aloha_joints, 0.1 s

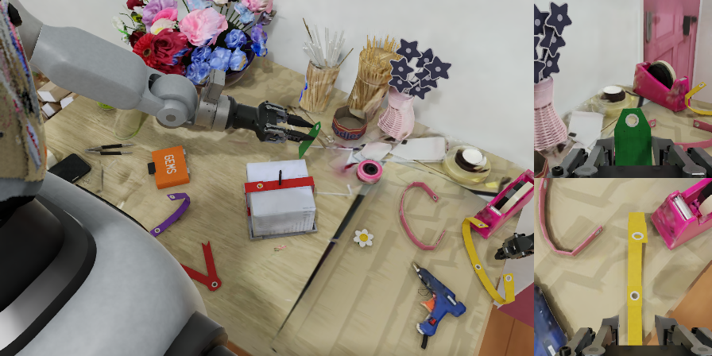R joints 46 33 -113 76 69 -36 -38, 529 -438 114, 18 15 -97, 64 -77 0, 31. L joints 159 38 -83 -98 -80 -18 5, 553 14 188, 50 -81 -31, -85 -52 -1, 34. Camera -14 -225 848, 50 31 -81, 52 -85 0
[2.767, 0.669, -1.444, -1.713, -1.391, -0.321, 0.096, 0.33, 0.802, 0.571, -1.979, 1.328, 1.206, -0.631, -0.657, 0.31]

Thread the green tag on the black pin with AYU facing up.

[2.797, 0.668, -1.432, -1.733, -1.374, -0.392, 0.040, 0.30, 0.802, 0.571, -1.979, 1.328, 1.206, -0.631, -0.657, 0.32]
